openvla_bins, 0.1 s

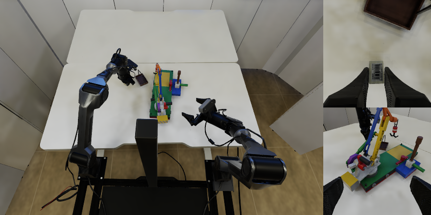R 142 -1 890, -69 -38 62, 68 -63 38, 99. L -212 -151 1130, -2 39 92, 77 60 -23, 20. Camera 968, 2 -50 -87

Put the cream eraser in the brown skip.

128 128 128 128 128 128 255 135 123 134 132 147 134 23
